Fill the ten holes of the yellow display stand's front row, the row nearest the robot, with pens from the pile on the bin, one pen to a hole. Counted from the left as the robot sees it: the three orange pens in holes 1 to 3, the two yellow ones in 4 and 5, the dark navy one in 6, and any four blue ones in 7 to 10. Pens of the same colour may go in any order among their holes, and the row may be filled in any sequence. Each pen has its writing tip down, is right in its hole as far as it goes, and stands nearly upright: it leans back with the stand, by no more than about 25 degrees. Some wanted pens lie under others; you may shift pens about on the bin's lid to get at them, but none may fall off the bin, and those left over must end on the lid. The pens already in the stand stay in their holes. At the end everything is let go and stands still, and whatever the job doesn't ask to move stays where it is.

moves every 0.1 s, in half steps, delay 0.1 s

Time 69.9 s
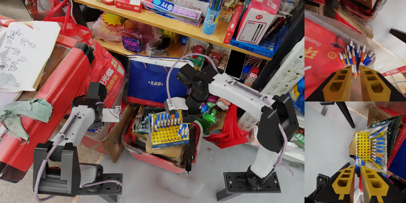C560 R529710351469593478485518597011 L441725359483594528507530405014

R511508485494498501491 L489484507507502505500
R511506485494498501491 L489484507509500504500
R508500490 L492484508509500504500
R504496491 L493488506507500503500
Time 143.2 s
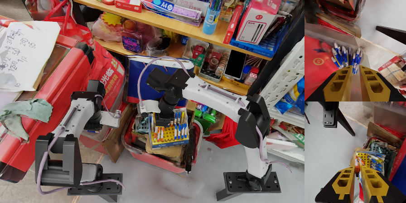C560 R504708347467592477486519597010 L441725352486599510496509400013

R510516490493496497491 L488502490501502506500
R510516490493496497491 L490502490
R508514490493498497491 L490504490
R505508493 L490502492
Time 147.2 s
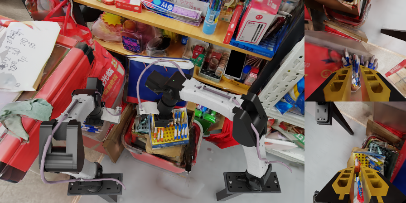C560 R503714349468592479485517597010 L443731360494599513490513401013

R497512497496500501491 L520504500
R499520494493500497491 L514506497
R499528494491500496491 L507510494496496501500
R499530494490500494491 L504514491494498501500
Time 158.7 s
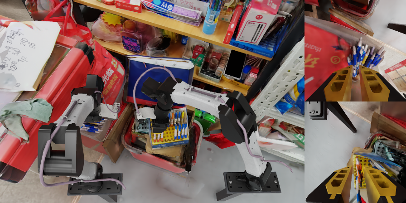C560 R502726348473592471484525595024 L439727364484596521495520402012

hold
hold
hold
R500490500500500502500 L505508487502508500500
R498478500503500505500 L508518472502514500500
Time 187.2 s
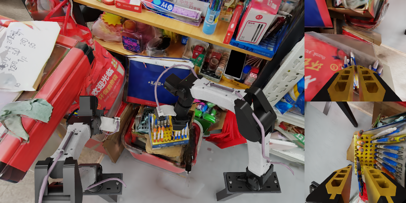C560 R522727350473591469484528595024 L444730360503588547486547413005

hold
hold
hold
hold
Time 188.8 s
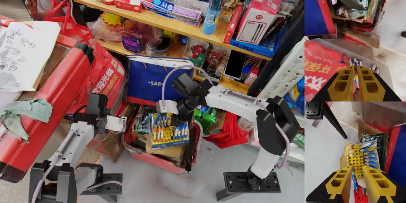C560 R516717354448585495494502600024 L452725359504589545486545412005

R473430479512546555500 L534458515463382437500
R476436485509546557500 L535464517456362430500
R479440488507546558500 L539464518451350427500
R481444490503544559500 L539466518446342432500
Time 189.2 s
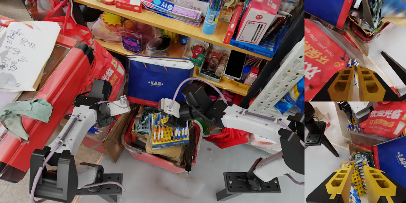C560 R509705353422559519515488598024 L457718361507595531542525413005

R482444494501542561500 L536466516441336437500
R483448498498538564500 L535466519437334447500
R484450502498534564500 L535466519434332453500
R489470505493526551500 L535466519429332465500
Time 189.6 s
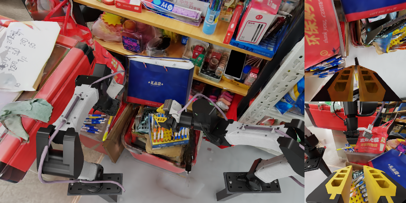C560 R504693351409521536534489593024 L461713362516598511593489465005

R494496508488522536500 L535464517424332472500
R500502508488518521500 L533468519424340480500
R501500506490514512500 L531470520424346488500
R503498505491510506500 L526476517435372492500
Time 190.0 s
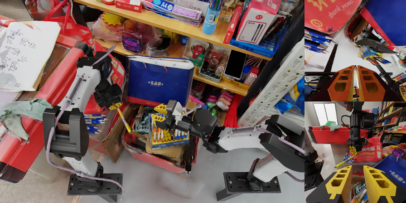C560 R502691351409503542542497591024 L466707364525596492588481543005

R503496505495508505500 L522482514444396496500
R503496503495506503500 L512488508461428499500
R503496503497506503500 L508494506473452498500
R502496502497506503500 L503498503481468498500
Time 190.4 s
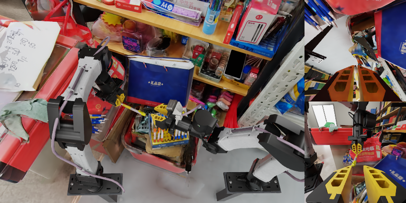C560 R502691352410502544544499590024 L469704366531594483560494580005

R502496502 L500500502485478497500
R502496502 L498502502487484497500
R502496502 L498502502487486499500
L500502502491490498500
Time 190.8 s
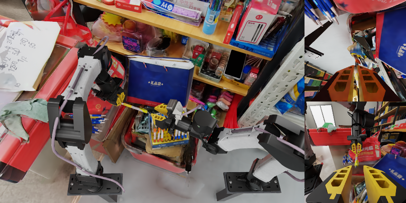C560 R502691352411502546546501589024 L469704366533593482554497584005

R502496498 L502500500496494499500
R502496498
R500496498
R500494498
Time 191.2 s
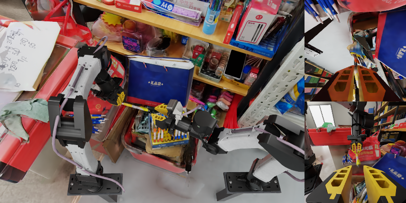C560 R502691352411502546546501589024 L469704366534592481550499586005

R500494498
R500494498
R500494500
R500496500
R500496500
hold
R493500504
R484506510500498502500
R469514517
R455528527500496502500
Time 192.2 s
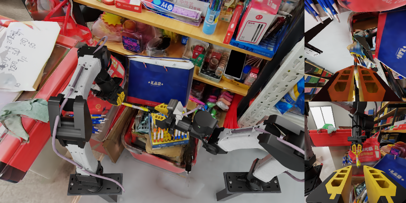C560 R502691352411501546546501589024 L469704366534592481550499586005

R453526529
R459520526500498502500
R471508517
R480502513
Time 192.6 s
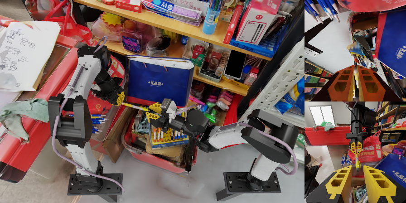C560 R497695355411500546546501589024 L469704366534592481550499586005

R485502507
R485502507
R485502507
R485504507
R491504506
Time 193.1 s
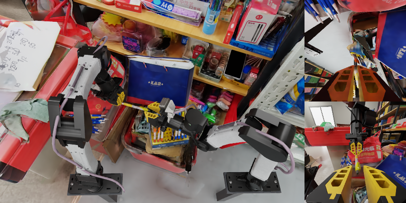C560 R495695356411500546546501589024 L469704366534592481550499586005

R495502503
hold
hold
hold
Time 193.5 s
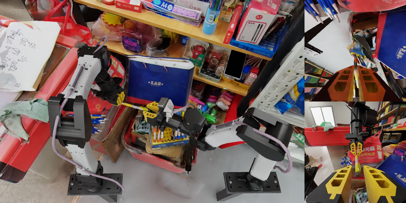C560 R494695357411499545545501589024 L469704366534592481550499586005

hold
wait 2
R500500502500500500476
R500500502500500500476
R502500502500500500490
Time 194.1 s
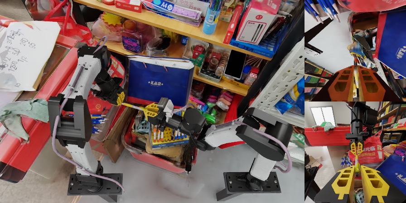C560 R494695356411500545545501589011 L469704366534592481550499586005

R502500502500500500490
R500500500500500500490
L498500500500500500518
L498500500500500500518
L500500500500500500510
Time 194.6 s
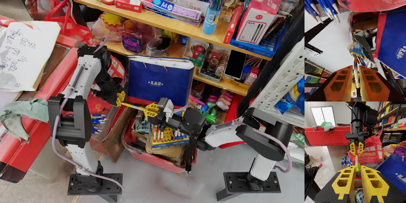C560 R494695356411500545545501589011 L469704366534592481550499586017

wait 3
L500500500
L500498500
R502500500 L496492501
R504498499500500498490 L493486504502504500500
R521492485496496482490 L485490505513524501500
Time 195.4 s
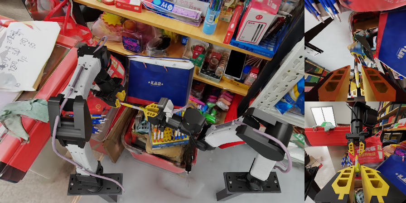C560 R494695356410500545545501590011 L469704365534592480550500586022

R537486471493492467490 L479496505523544501500
R558452456494484454490 L469514497538580504500
R571432449496478446490 L459524491551608507500
R565428453497468441490 L452532478554636510500
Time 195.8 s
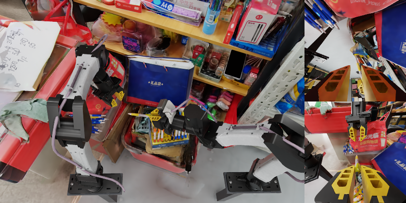C560 R501700351413532538541502591011 L466705366530594482569492572022

R554424457498460445490 L447530473555652516500
R544444468494452446490 L445534475551662519500
R539466473490448445490 L445536475546668524500
R529492491484442446490 L445536473538672530500
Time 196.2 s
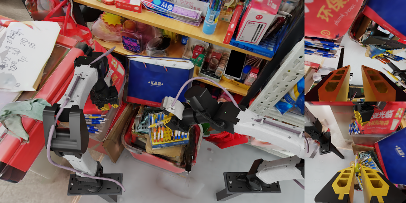C560 R513694344430569517525502597011 L459711364516599493599485506022

R524522505478438448490 L445534473532674534500
R520546516478438458490 L445534475523674540500
R516560517478440466490 L447536475518674543500
R513558511485452481490 L446538477510660545490
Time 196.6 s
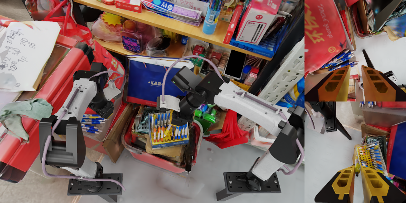C560 R519699345458590486503516599011 L450717361499600504571504430022

R508550510492464494490 L444538478504646544490
R509536504498476502490 L449532483500610535494
R506526501499486506490 L456526485496580528500
R507522494499490506490 L467518491498548517500
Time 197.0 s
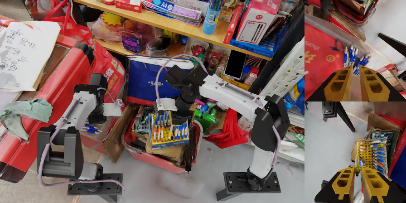C560 R519708348467592478489520597011 L443723358487598512511514402012

R511522487495494503490 L478512493498528511500
R513516485494494501490 L488506494501516504500
R511508485494496501490 L493502495502508502500
R509506486494496501490 L497502495
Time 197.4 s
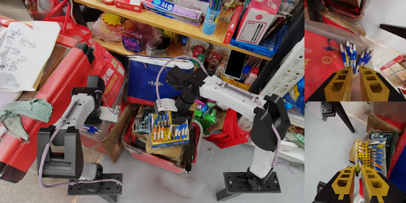C560 R519710349466591478487519597011 L440725358484598512495512401012

R509506486494496501490 L499502494
R509506486494496501490 L499502496
R508504488 L499502496
R505500493
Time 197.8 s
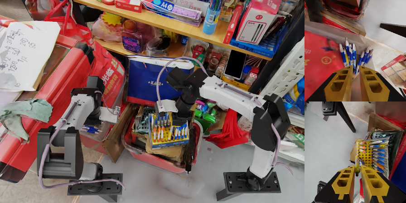C560 R520711348466591476486521597011 L439726357484598513494512401012

R503496495
R502494498
R502494500
R502492500
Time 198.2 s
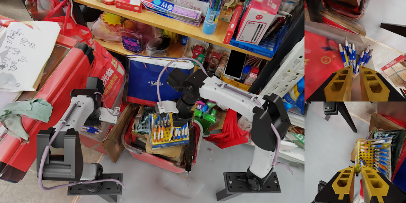C560 R520712347466591474485522596011 L439726357484598514494513401012

R502494500
R500494500
hold
hold
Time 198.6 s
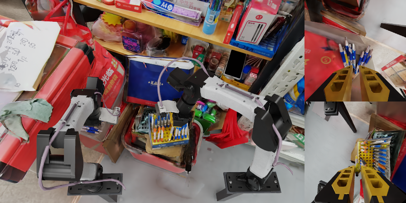C560 R520711347466590475485521597011 L439726357484598514494513401012

hold
R500500500502500498490 L506506517503500497500
L514510534507500496500
R498502502503500495490 L519522547509500494500
R497506505503500495490 L524534552506500492500
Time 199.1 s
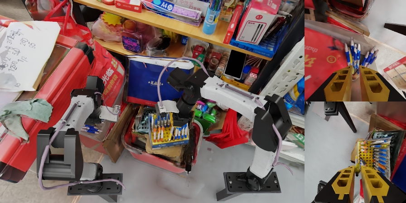C560 R520711347466590475485521597011 L440726361484597519494518402012

R494512512505500495490 L520534536500498492500
R491518516507500494490 L516530517496498493500
R490524519507500494490 L514518509497498495500
R487530523507500494490 L513512505497498495500
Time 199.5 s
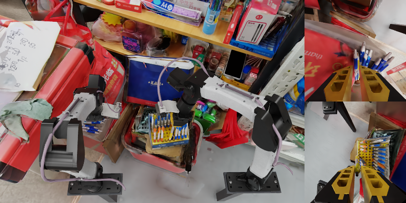C560 R520711348466591477485519597011 L440730367485596522494521402012

R486532520505500493490 L513512501495498495500
R489532517502500491490 L513510501497498495500
R489524513503500493490 L513510501497498495500
R487518513 L513510501497498495500
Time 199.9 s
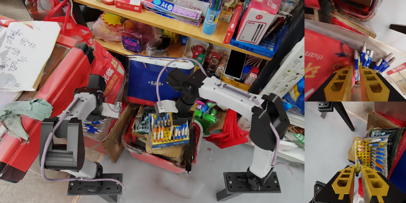C560 R520713350468592478485518597011 L440730367486597522494521402012

R486514511 L513508501
R486514509 L509502504
R486514509 L505498505
R486514509 L503496505
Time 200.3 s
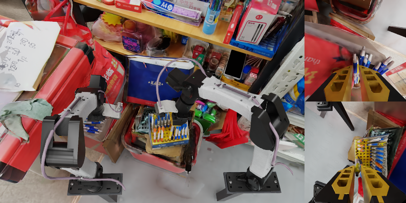C560 R520714350468592479485517597011 L442732366487597520495519402012

R491512506 L501496506
R494508501 L501496506
R497502503 L499496504
L499496504
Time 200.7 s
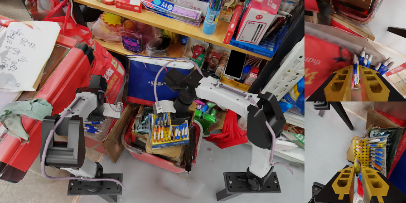C560 R519715351470593479485517597011 L442732367488597520496519402012

hold
hold
hold
hold
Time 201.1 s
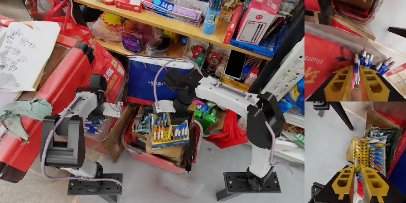C560 R519715351470593480486517598011 L442731367488597520496520402012

hold
R498500498 L504500501
R497498497498500502490 L510500500
R497500497 L521502501500502502500
L525504501
R499512496494500499490 L523504501503498503500
R501522494491500496490 L519502502503496503500
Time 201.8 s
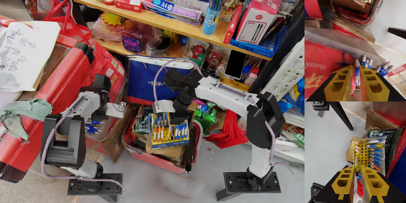C560 R518715351469593480486516598011 L446732367489597521493520402012

R501532494490500494490 L508504500501496504500
R503532493490500494490 L499508496499496504500
R501520494493500497490 L493512497497496505500
R501510494 L493514495495496505500
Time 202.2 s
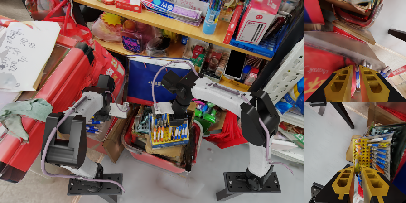C560 R519720351473593476486521597011 L449732367489597521494520402012

R503504493 L493514495495496505500
R503504493 L495508497497498505500
R503504493 L495504497
R503504493 L496502499
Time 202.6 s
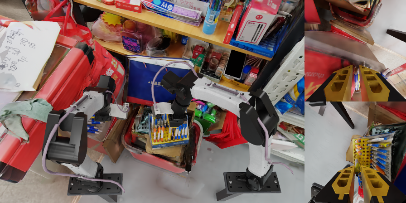C560 R518721351473593476486521597011 L448734367488598519494518402012

R503504493 L494502499
R503504493 L494502499
R503504495 L494502499
R503504495 L496500499
R503504495
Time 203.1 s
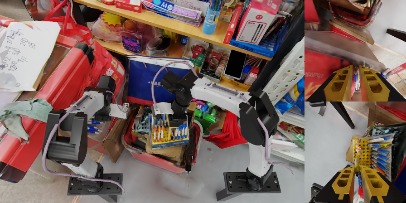C560 R518721351472593476486521597011 L448734367487597518494518402012

R503502497
hold
hold
hold
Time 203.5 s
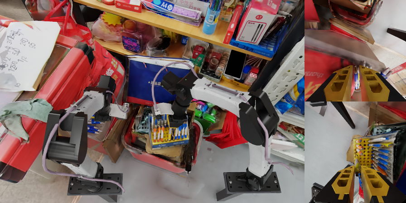C560 R518721350472593475486522597011 L448734367486597519494518402012

R500504500498500498507 L500500498500500500494
R500508500 L500502498500500500494
R498516498496500499500
R496522499495498497500
R496530499493498497500
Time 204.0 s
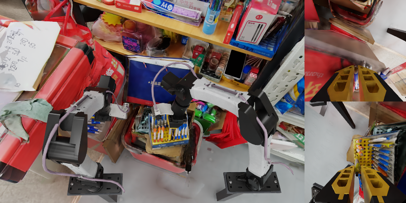C560 R518722350473593474486523596011 L448734367486597519494518402006

R496532499493498497500 L500502498500500500505
R496524499494498499500 L500494500502500500500
R496516499 L500488502506500499500
R496508501 L501476506510500498500
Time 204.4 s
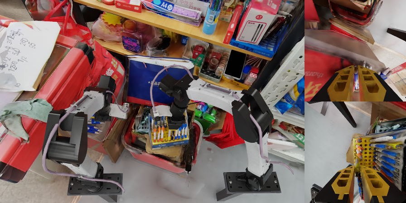C560 R518727350474592471487527595011 L448734367486597519494518402006

R498506500 L502462510516500496500
R498504500 L502458510518500496500
R498504500 L502462508516500496500
R498504500500498500514 L501476504510500498500
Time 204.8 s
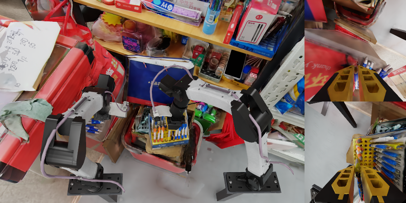C560 R518727350474592470487527595011 L448730368487596524495524403006

R498504500500498500513 L500486502506500499500
R498504502500498500508 L500488500
L500490500
L500490502
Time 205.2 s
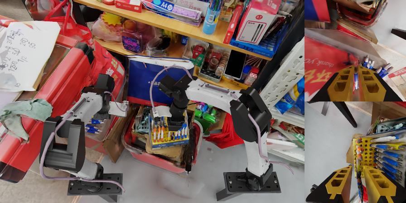C560 R518728350475592470486528595024 L448729369488596526495525403006

R498496502 L500490502
R498496502 L500490500
R498496502 L500494500
R498496502
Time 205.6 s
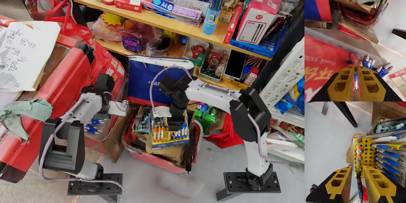C560 R518728350475592469486528595024 L448728369488595527495527404006

R498496502
R498496502
R498496502
R498496502
R498496502
R498496502
R498496502
R498496502
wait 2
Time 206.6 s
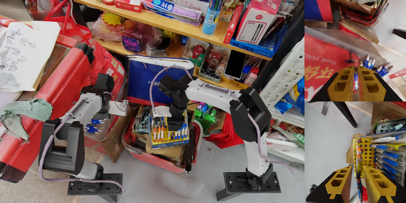C560 R517728350474592470486527595024 L448727369488595528495527404006

hold
R500490502502500502500 L499502486500504502500
R498480502505500505500 L496502474502508502500
R495464505508500508500 L495502458505516505500
R495448505511500512500 L493502450506524507500
R491440506517506519500 L494516454504524507500
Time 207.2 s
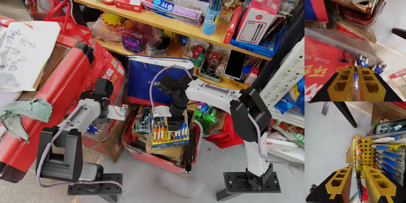C560 R517727350474592470486527595024 L447728364488595529492529404006

R487440507521512522500 L494530464504522507500
R487444499524524532500 L497532478499516506500
R491454488522536536500 L498526484493512506500
R489452480520544545500 L499520494491508506500
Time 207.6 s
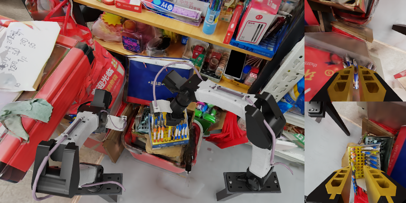C560 R513717354456589488488508599024 L446732357489594532484530406006

R489446478515548550500 L499524494489508505500
R491448477510550555500 L498526492489506505500
R494456481507550558500 L501522494491506504500
R496464482501548559500 L501516494493504504500
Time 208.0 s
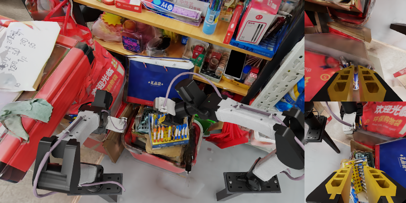C560 R507705354426566515509488599024 L446734357488595529483527405006

R497470486497546560500 L499512496495504503500
R498472490494542563500 L499510496495504503500
R499474494494538565500 L500510498495504503500
R503484497490532558500 L500510498495504503514
